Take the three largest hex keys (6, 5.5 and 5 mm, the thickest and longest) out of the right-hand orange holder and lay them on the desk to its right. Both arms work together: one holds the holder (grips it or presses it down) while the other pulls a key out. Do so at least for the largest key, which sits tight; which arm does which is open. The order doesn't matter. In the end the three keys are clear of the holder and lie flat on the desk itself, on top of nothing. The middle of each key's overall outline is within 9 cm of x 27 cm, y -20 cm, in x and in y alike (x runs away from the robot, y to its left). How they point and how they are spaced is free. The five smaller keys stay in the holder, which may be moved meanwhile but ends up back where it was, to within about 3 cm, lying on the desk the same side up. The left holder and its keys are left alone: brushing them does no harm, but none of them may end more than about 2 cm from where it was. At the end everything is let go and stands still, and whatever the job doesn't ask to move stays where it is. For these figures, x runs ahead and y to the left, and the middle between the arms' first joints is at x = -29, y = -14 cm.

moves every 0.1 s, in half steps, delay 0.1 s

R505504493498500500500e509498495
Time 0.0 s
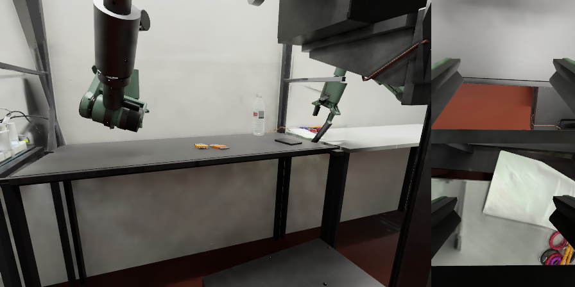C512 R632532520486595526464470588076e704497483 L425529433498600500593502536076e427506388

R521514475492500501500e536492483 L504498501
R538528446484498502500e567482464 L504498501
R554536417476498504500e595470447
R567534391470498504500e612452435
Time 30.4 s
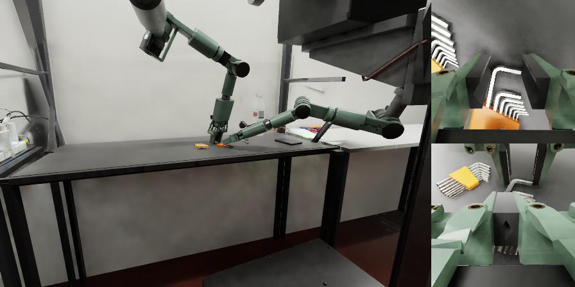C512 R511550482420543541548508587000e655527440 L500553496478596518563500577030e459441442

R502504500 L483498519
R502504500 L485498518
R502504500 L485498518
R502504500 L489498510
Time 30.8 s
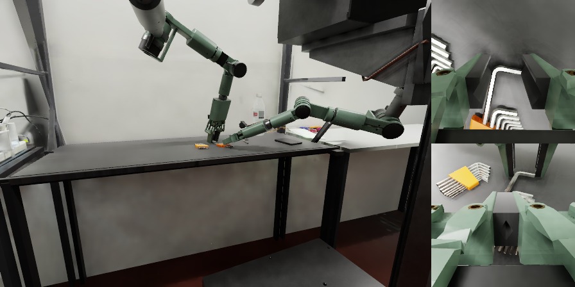C512 R511550482420543541548508587000e655527440 L497553499478596518564500577030e459441442

R502504500 L491498509
R504506499 L490500514
R502504500 L490500512
R502504500 L491498509
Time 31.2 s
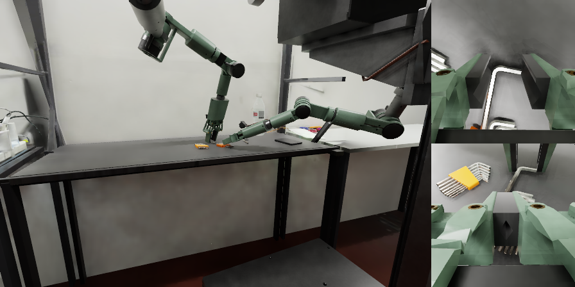C512 R511550482419543541548507587000e655527440 L494552502477596519563500577030e458442442

R502506500 L491498509
R502504500e499498510 L491500509
R502504500e502498512 L493500509
R502504502 L495496507
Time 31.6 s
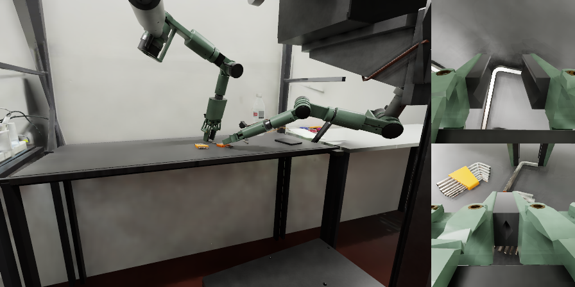C512 R511550482419543541548508587000e655527441 L492552504477595519564500577030e458442442

R502504500 L497494505
R504504499 L497494505
R502504500 L496494503
R502506500 L498494502
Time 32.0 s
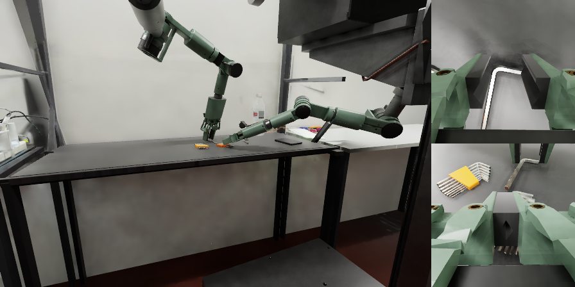C512 R511550482420543541548507587000e656527442 L491551505477595519564500577030e458441442

R502504500 L498494502
R498494500 L498488502
R496484501 L497480505
R498490502 L497486505
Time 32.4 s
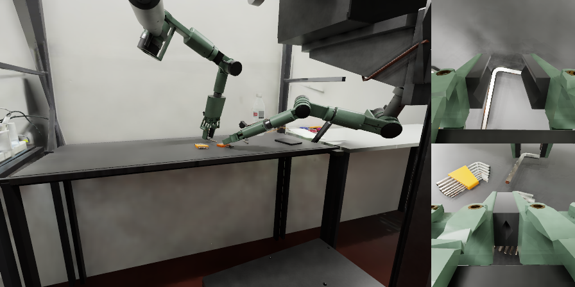C512 R511550482420544541549507587000e655527442 L491549506477595519563500577030e457440442

R498496500 L500494502
hold
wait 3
L509500505500504500490e504504499
L533500517500514500490e518514501
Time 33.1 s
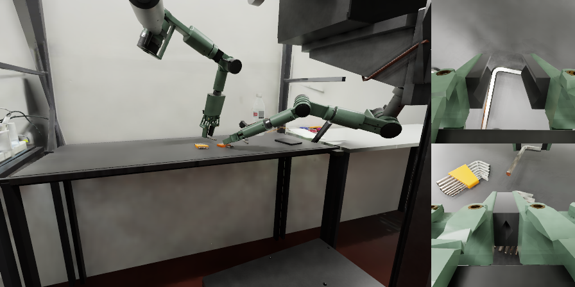C512 R511550482420545541549507587000e655527442 L491547507477595519564500577030e458440442

L563500531502526498490e536526501
L586500536502536498490e549536501
L596502534502540500490e560542497
L597506530500540500490e566544494
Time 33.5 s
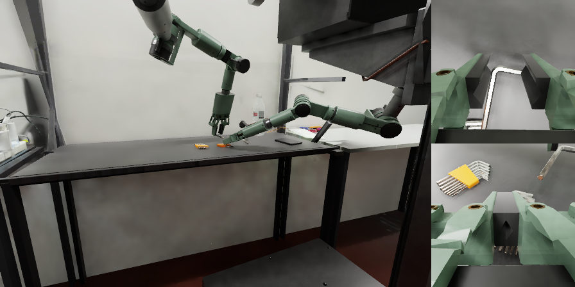C512 R511550482420545541549507587000e655527442 L505546514483595525580499561030e466445442

L592508519498538500490e563542491
L578512511500532500490e555538490
L557512504498526500490e541530490
L536508499498516500490e529518494
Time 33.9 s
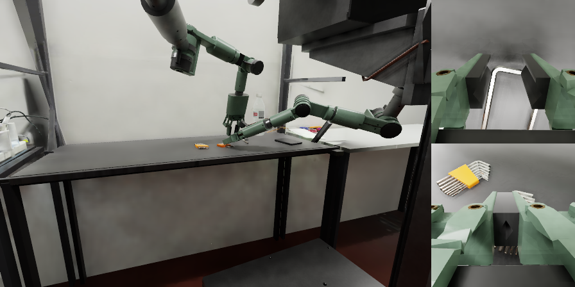C512 R511550482420545541549507587000e655527442 L522548518489595528592499539030e478452440

L514504498e510506497
hold
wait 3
L500508502
L500514500
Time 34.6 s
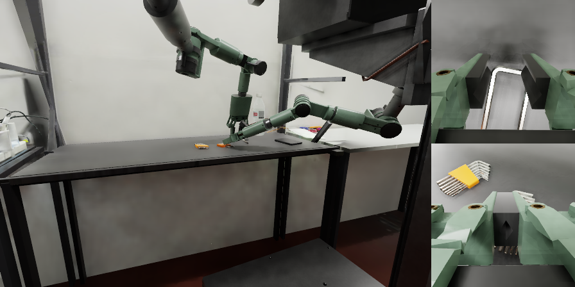C512 R511550482420545541549507587000e655527442 L526549518491596528595500532030e481455440

L500516500
L500510500
L500508498
L500508500
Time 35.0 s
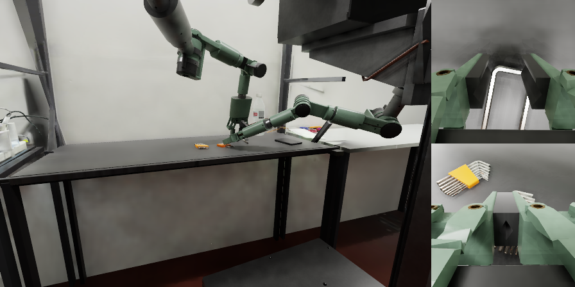C512 R511550482420545541549507587000e655527442 L527551518491596528595499533030e482456439

L500506500
Le503488504
L500500500500500500514e503486504
L500498500500500500506
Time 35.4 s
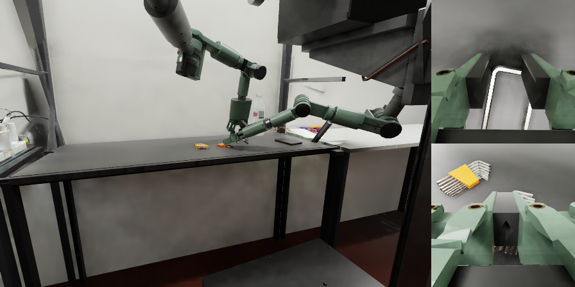C512 R511550482420545541549507587000e655527442 L526553518491596528595500532030e482456439

hold
hold
hold
hold
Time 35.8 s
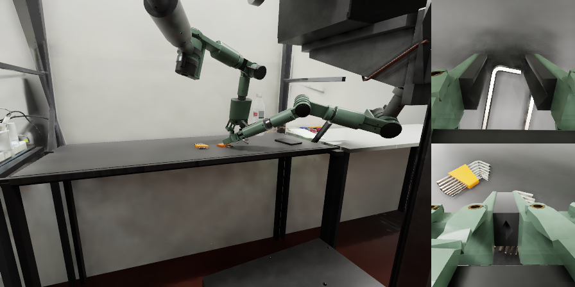C512 R511550482420545541549507587000e655527442 L526553518491596528595500532036e482455439

L500490500
L500480500
L498474502
L498474502
L500484500
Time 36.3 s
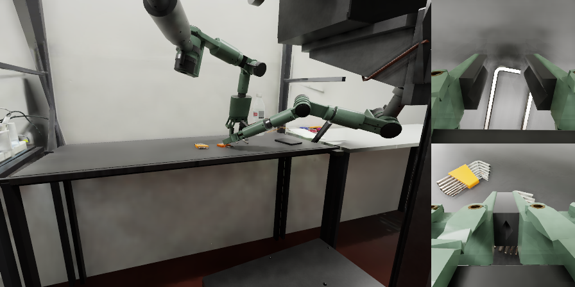C512 R511550482420545541549507587000e655527442 L526550518490596528595500532036e481454440

L500496500
hold
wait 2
L497500494500496500500e496498501
L485502482498488498500e480496503
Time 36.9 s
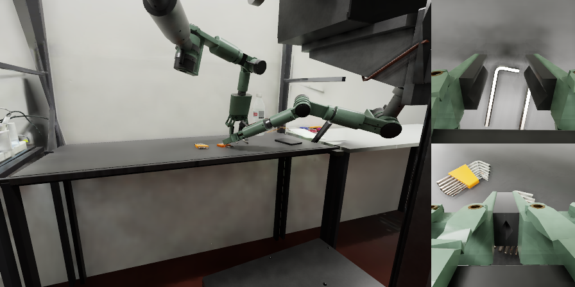C512 R511550482420545541549507587000e655527442 L526548518490596528594500533036e480452440

L469504466495478497500e458494504
L455504452495470497500e442492503
L445504441495468497500e430492502
L438504434496466499500e427490499
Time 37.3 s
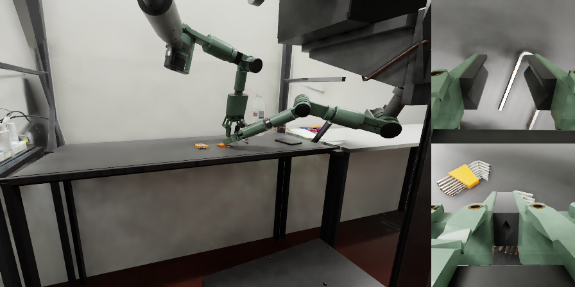C512 R511550482420545541549507587000e655527442 L521548511489597524588498548036e473451441

L435502431496464499500e431488496
L442500436496470499500e437490495
L456498448496478501500e453492495
L471500470498486500500e473496496
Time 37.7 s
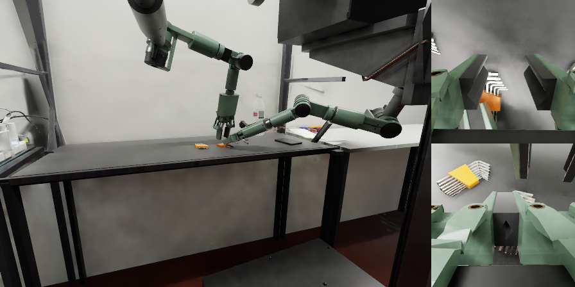C512 R511550482420545541549507587000e655527442 L507548496485597517571498570036e458449440

L488500490e490498498
hold
hold
hold
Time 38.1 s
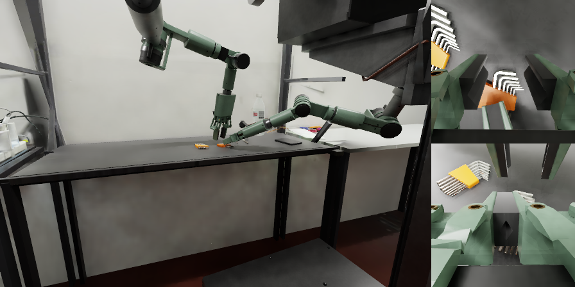C512 R511550482420545541549507587000e655527442 L505548493484597516568499573036e454448440

hold
L502504498e504498501
L503514495e507494503
L503516493e507494503
L502506498e504498501
hold
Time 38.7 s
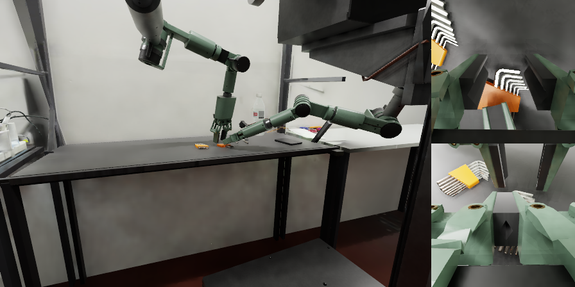C512 R511550482420545541549507587000e655527442 L505551492484597516568499573036e455448440

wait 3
L500504500e504500501
L501512504500498500500e508498503
L499514504e510496502
L500506502e506498501
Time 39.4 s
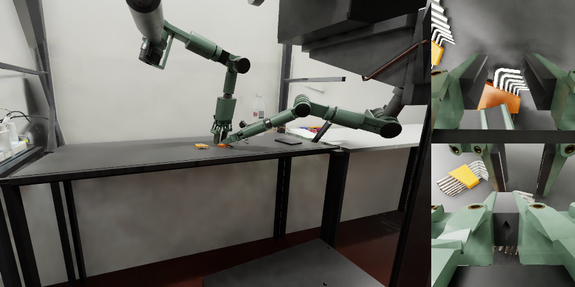C512 R511550482420545541549507587000e655527442 L505552492484598515568499573036e456447440

hold
hold
hold
hold
R504510499 L500500500500500502479
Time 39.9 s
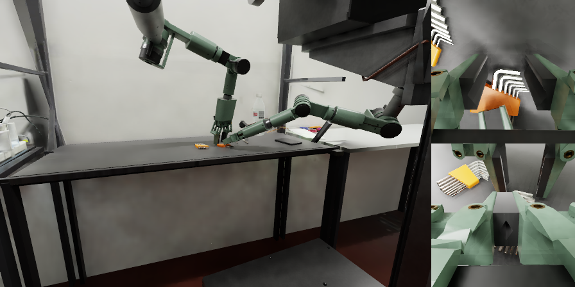C512 R511550482420545541549507587000e655527442 L505553492484598515568499573036e456447440

R506520499 L500500500500500502479
R504514499 L500500500500500500487
R504506499 L500500500500500500489
R504504499 L498500500500500500489
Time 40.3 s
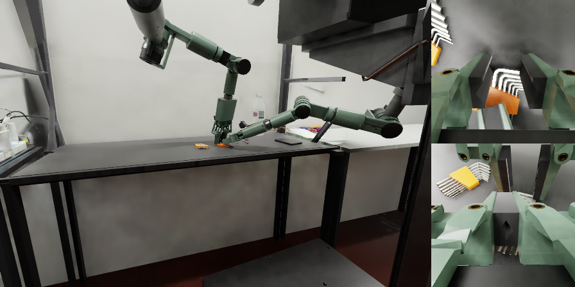C512 R511550482419543541548508587000e656527442 L506553492484597515568500573027e457447440

R502504500 L498500500500500500489
R502506502 L500498502
R502506502 L499494504
R502504500 L493494509
R502504500 L490496512
R504506501 L486498516
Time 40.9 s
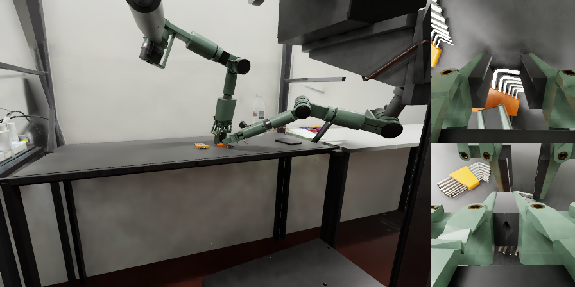C512 R511550482419543541548508587000e656527442 L505553492484598515568500573027e457447440

R504506501 L483498521
R502506500 L481498521
R502506500 L479498521
R502504500 L481498521
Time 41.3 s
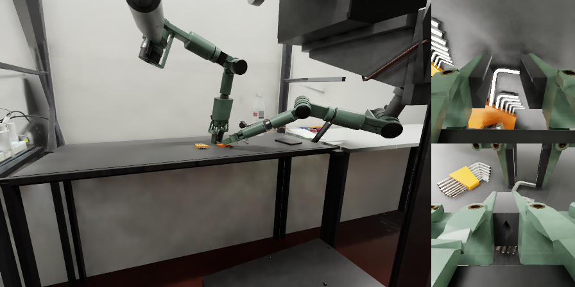C512 R511550482419543541548508587000e656527442 L501553496484598515568500573027e456446440

L483498521
R502504502 L490500514
R502504502 L490500512
R502504500 L488498514
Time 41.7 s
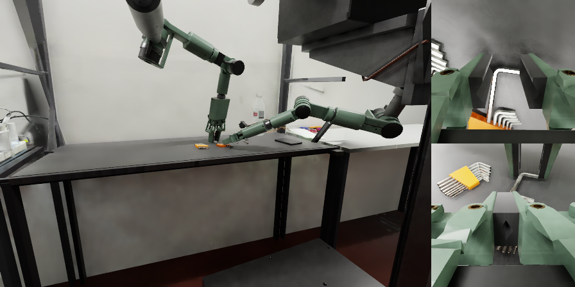C512 R511550482419543541548508587000e656527442 L498552500484597515568500573027e456446440

R502504500 L488498514
R502504502 L493500507
R502504500 L493500507
R502504500 L491498509
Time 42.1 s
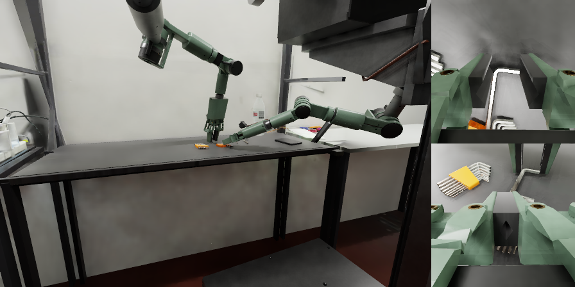C512 R511550482419543541548507587000e656527442 L496552502484598515568500573027e456446440

R502504502 L491498509
L493500509
L495500507
L497496505
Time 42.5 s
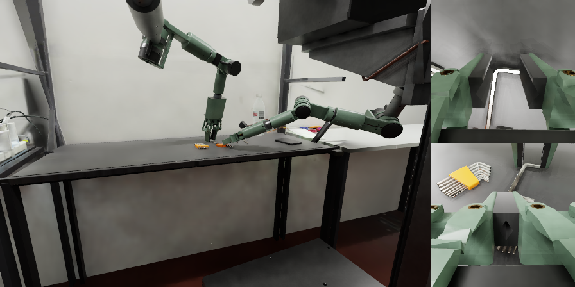C512 R511550482419543541548507587000e656527442 L494552504483597515568500573027e455446440

R502504500 L497494505
L497494505
R502504502 L497494505
R502504502 L496494503
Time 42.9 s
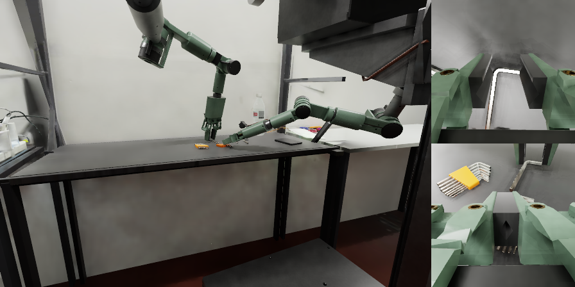C512 R511550482419543541548507587000e656527442 L494551505483597515568500573027e455446440

R502504500 L498494502
R498492500 L498488502
R496484503 L496480503
R498490502 L496486503
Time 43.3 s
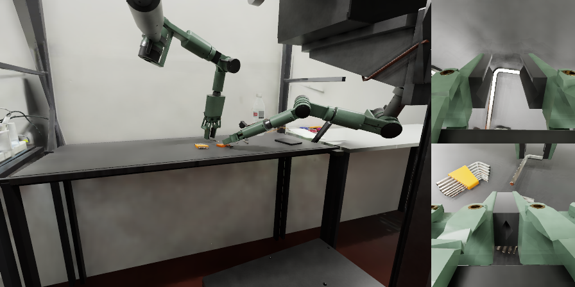C512 R511550482420544541549507587000e655527442 L493549506483597515568500573027e455445440

R498494500 L498496502
hold
hold
L505500503e502502500
L516500512500510500490e510506501
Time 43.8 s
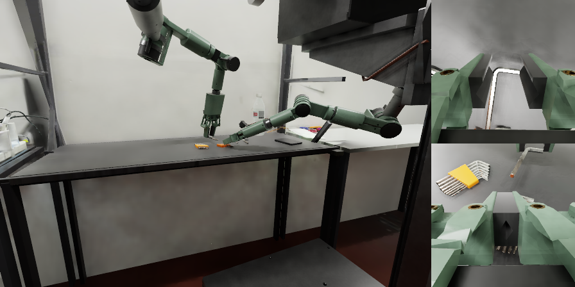C512 R511550482420545541549507587000e655527442 L493548507483597516568500573027e455444441

L529500520500520498490e518510501
L540500526502526498490e527516502
L547502531502530500490e536520501
L551504531500534500490e545522501
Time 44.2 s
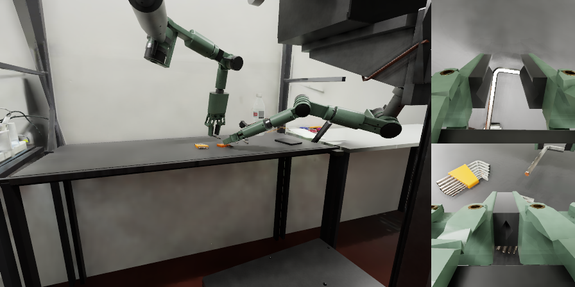C512 R511550482420545541549507587000e655527442 L499547512486597519579499561027e460446441

L553504529500536500490e546522499
L550506525500534500490e544522498
L545508520500530500490e542520498
L537508515500526500490e534518497
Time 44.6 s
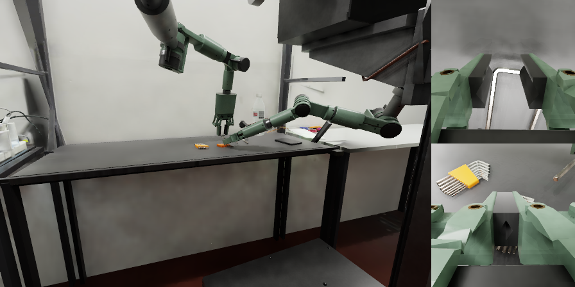C512 R511550482420545541549507587000e655527442 L510548518491597521593500538027e469451441

L528506510500520500490e528514496
L517504506500510500490e518508497
L506502501e508502499
hold
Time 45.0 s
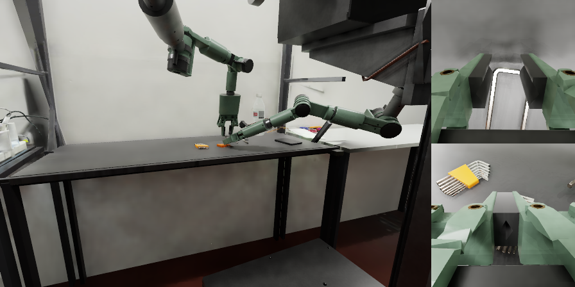C512 R511550482420545541549507587000e655527442 L515549520494597522596500526027e474453440

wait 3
R504510497 L500512500
R506520497 L500522500
R499514496 L500520498
R493506491 L500512500
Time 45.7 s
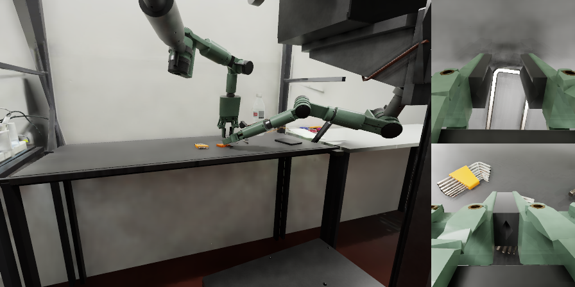C512 R511550482420543541548507587000e655527441 L516551520495597522596499526027e474455440

R490504487 L500506500
R490504487
R490504487 L500500500500500500514
R490504487
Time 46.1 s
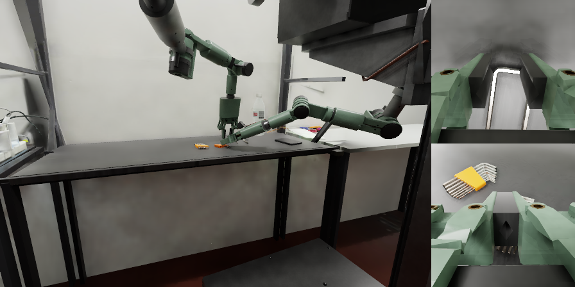C512 R509550480420543541548507587000e653527440 L515552520495597522596499526027e475455440

R490504487 L500500500500500500507
R490504487 Le503488504
R493494493 L500494500e501484504
R493480497e488496516 L498488498
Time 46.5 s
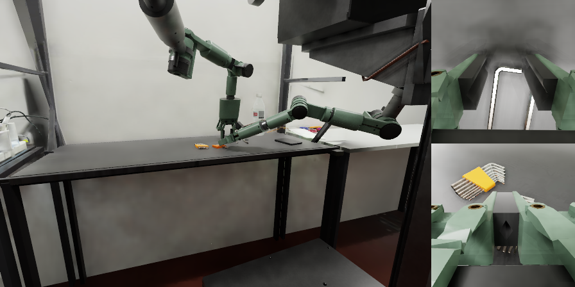C512 R506550478420543541548507587000e651527437 L515553519494597522596500526036e475455440

R496476501e489496522 L500484502
R496482501 L498490502
R502486500500500500514 L500484500
R506482497500500500508 L500474500
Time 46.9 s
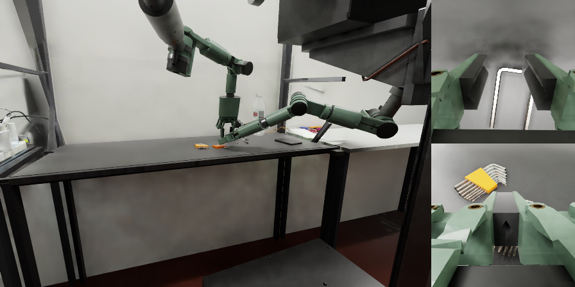C512 R506549477421545541549507587000e650527440 L515551520494597522596500526036e474453440

R504488497500500500508 L500482502
R508488497500500500519 L500484498500500500513
R513482494500500500519e506500511 L501478496500500500513
R515482492500500500534e508500513 L501474496500500500523
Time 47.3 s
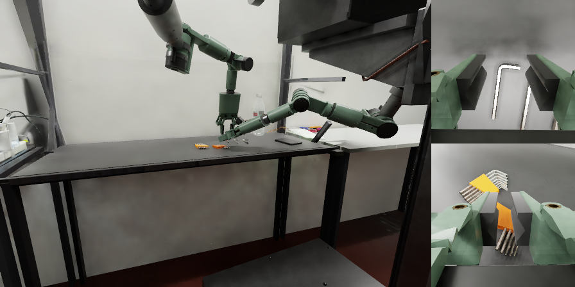C512 R508545476421545541549507587017e650527440 L515546519494597522596500526042e473451441

R515482494502500500524 L501474496500500500516
R513480494500500500535 L501474496500500500524
R515480494500500500524 L501474496500500500517e493470505
R510486497500500500524 L500486498500500500511e497476505
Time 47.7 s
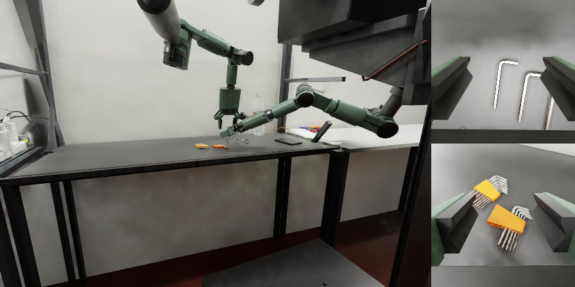C512 R510540474420545541549507587057e652527441 L515541518494597522596500526067e471447442

R504496497500500500513 L500496500
R504498497500500500508
R504496499
R502496500
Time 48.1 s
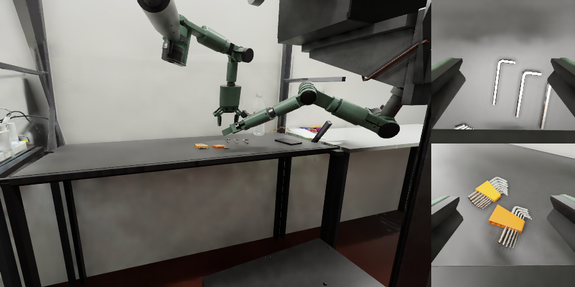C512 R512538474420545541548507587074e652527441 L515539519494597523596500526074e470445442

R502496500e498498512
R504496499e498498514
R504498499
R502496500
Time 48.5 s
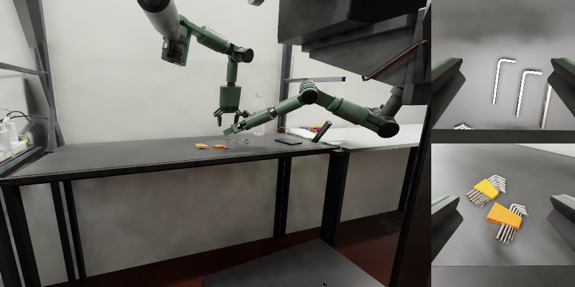C512 R513538474421545541549507587074e653527442 L516539518494597522596500526074e470445442

R502496498
R502496500
R502498500
hold
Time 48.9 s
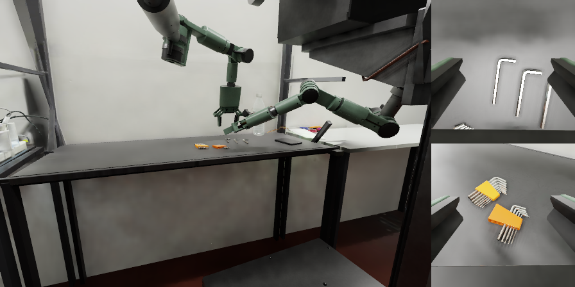C512 R513537473421545541549507587074e653527442 L516539518494597522596500526074e470445442

hold
hold
hold
hold
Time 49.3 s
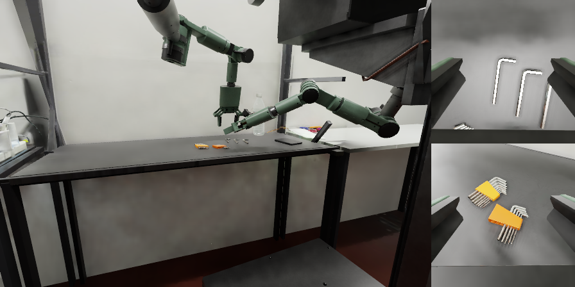C512 R513537473421545541549507587074e653527442 L516539518494597522596500526074e470445442

hold
hold
hold
hold
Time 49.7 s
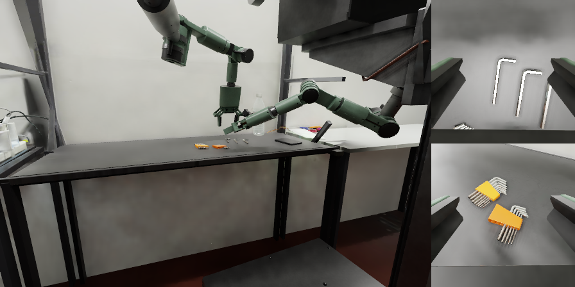C512 R513537473421545541549507587074e653527443 L516539518494597522596500526074e470445442

hold
hold
hold
hold
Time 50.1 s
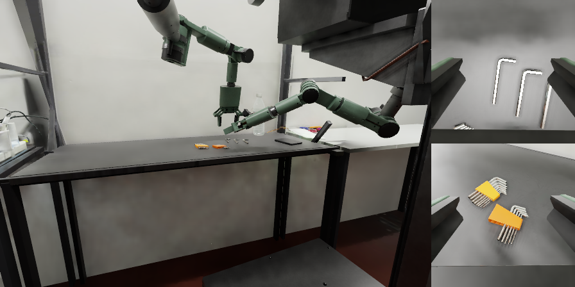C512 R513537473421545541549507587074e653527443 L516539518494597522596500526074e470445442

done
